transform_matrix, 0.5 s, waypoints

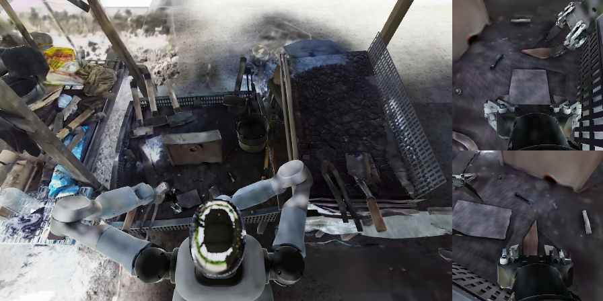R 420 54 491, 47 19 -86, 50 -86 8, 60. L 414 216 483, 22 -54 -81, -92 -39 1, 103. Camera -143 -20 1816, 56 0 -83, 1 -100 0
right matrix: 0.726 0.502 0.469 0.420 0.472 -0.861 0.191 0.054 0.500 0.082 -0.862 0.491; gripper: 0.060
left matrix: 0.321 -0.920 0.225 0.414 -0.743 -0.392 -0.543 0.216 0.588 0.008 -0.809 0.483; gripper: 0.103

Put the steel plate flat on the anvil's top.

right matrix: 0.725 0.505 0.467 0.421 0.475 -0.859 0.191 0.054 0.498 0.084 -0.863 0.480
left matrix: 0.316 -0.923 0.221 0.420 -0.745 -0.386 -0.544 0.211 0.587 0.008 -0.809 0.476
